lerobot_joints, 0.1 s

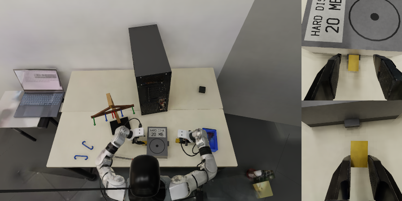R joints -45 -67 37 20 22 8 76, 293 -199 60, 8 56 -83, 99 -14 0, 21. L joints -56 40 -33 2 -11 41 -74, 295 33 86, -1 -68 -74, -100 -2 4, 45. Camera -83 -37 1147, 53 2 -85, -1 -100 -3
{"right_j1.pos": -45.2, "right_j2.pos": -67.4, "right_j3.pos": 36.5, "right_j4.pos": 20.0, "right_j5.pos": 21.8, "right_j6.pos": 7.8, "right_j7.pos": 76.2, "right_grip.pos": 26, "left_j1.pos": -55.9, "left_j2.pos": 40.4, "left_j3.pos": -33.4, "left_j4.pos": 2.0, "left_j5.pos": -11.3, "left_j6.pos": 40.9, "left_j7.pos": -73.5, "left_grip.pos": 55}

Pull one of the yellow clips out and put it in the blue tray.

{"right_j1.pos": -43.6, "right_j2.pos": -69.2, "right_j3.pos": 34.4, "right_j4.pos": 18.5, "right_j5.pos": 24.4, "right_j6.pos": 10.5, "right_j7.pos": 73.9, "right_grip.pos": 0, "left_j1.pos": -52.5, "left_j2.pos": 42.2, "left_j3.pos": -31.9, "left_j4.pos": 7.0, "left_j5.pos": -11.4, "left_j6.pos": 31.2, "left_j7.pos": -75.4, "left_grip.pos": 56}
